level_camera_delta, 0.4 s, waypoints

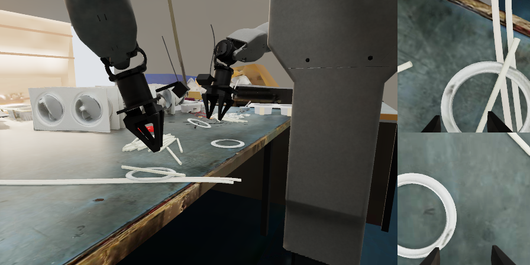R 50 116 837, -20 94 -28, -80 1 60, 39. L -88 134 538, 34 94 -3, -8 0 -100, 35. Camera 196, 0 20 98, 100 0 0

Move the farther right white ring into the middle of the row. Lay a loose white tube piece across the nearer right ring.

R460496603500466500501 L510493533500444500501
